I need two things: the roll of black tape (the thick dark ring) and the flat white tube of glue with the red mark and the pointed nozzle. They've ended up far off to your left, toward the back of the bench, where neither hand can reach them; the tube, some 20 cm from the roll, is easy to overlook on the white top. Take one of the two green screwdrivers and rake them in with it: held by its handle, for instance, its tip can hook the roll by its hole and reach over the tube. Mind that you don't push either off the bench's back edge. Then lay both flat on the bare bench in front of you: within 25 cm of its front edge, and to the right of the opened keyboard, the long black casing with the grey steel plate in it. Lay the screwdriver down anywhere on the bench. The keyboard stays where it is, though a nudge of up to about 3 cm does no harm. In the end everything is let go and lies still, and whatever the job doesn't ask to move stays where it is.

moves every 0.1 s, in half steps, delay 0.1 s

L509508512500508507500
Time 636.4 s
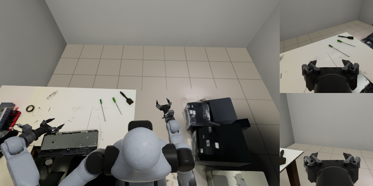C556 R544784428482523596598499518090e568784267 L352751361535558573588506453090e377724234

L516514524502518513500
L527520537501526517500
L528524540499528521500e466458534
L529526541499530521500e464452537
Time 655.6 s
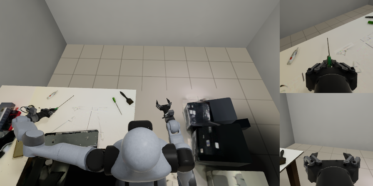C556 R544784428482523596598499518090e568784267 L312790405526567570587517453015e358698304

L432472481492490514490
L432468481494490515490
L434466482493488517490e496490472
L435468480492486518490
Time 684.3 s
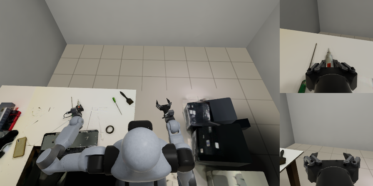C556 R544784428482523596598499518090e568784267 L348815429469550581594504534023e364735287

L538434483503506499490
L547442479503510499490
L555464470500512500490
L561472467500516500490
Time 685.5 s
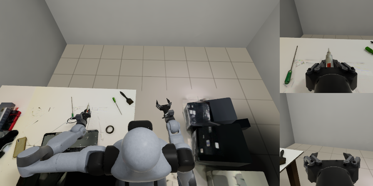C556 R544784428482523596598499518090e568784267 L379802410493549587600503507023e357703283

L565504457497518501490
L567504458499518502490
L566502460500518500490
L564504459498518499490
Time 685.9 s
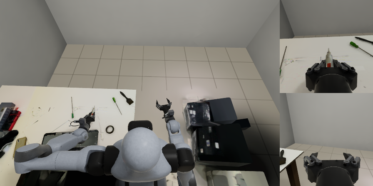C556 R544784428482523596598499518090e568784267 L392802402503549587600504494023e356696286

L564502459498518499490
L564502459498518499490
L564502459498518499490
L564502459498518499490
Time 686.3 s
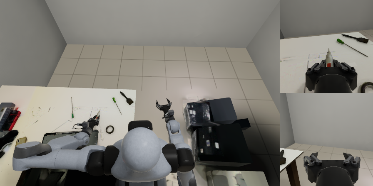C556 R544784428482523596598499518090e568784267 L404803395514550585598504481023e357692288

L566502460499518497490
L564500459501518498490
L562500458500518500490
L561502459498516499490
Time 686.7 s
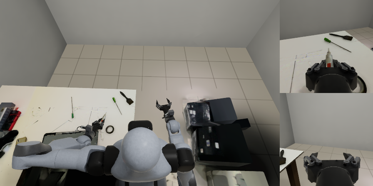C556 R544784428482523596598499518090e568784267 L417803387526549583595504468023e357691289

L563500460498516499490
L564502459498518499490e500502507
L564502459498518499490
L562498462500516500490
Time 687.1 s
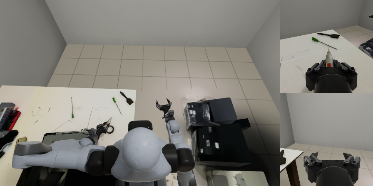C556 R544784428482523596598499518090e568784267 L429803379536550579590504457023e357692289

L564496463501516498490
L565498461499516497490
L562506462498516499490
L562510462499516497490
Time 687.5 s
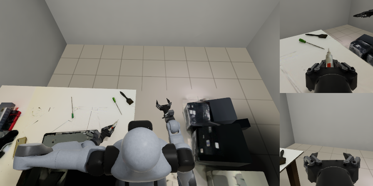C556 R544784428482523596598499518090e568784267 L442804371545550574584504446023e357695287

L536506479501508498490
L527514486500504500490
L531524483500504500490
L530522485499504497490
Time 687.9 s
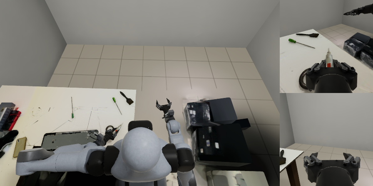C556 R544784428482523596598499518090e568784267 L450807366550550571580504441023e357703283

L514514492
L508514495
L509518493
L509518493
